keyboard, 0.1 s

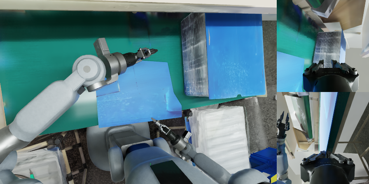R 311 823 -152, -73 10 68, 7 100 -7, 6. L 228 592 169, 84 40 37, 36 -92 17, 24. Camera 824, 27 96 0, 96 -27 0

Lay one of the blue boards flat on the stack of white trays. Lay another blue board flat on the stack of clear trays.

R> x6 L> a29 f2 s2 q2 z8
